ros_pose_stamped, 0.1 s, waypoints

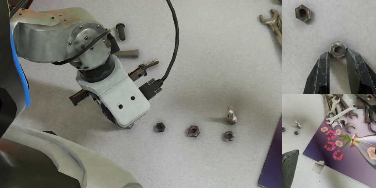R 164 -273 193, 74 34 -58, 41 -91 -2, 82. L 217 54 13, -14 -21 -97, -84 54 1, 15. Camera -64 -220 701, 40 33 -85, 38 -91 -17
right_pose: {position: {x: 0.1639, y: -0.2732, z: 0.1934}, orientation: {x: -0.870, y: -0.181, z: -0.446, w: 0.105}}
right_gripper: {position: 0.0822}
left_pose: {position: {x: 0.2169, y: 0.0538, z: 0.0135}, orientation: {x: 0.476, y: -0.870, z: 0.058, w: 0.114}}
left_gripper: {position: 0.0148}

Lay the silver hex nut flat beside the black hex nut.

right_pose: {position: {x: 0.1639, y: -0.2732, z: 0.1935}, orientation: {x: -0.870, y: -0.181, z: -0.446, w: 0.105}}
left_pose: {position: {x: 0.2181, y: 0.0538, z: 0.0138}, orientation: {x: 0.482, y: -0.867, z: 0.060, w: 0.114}}
left_gripper: {position: 0.0277}
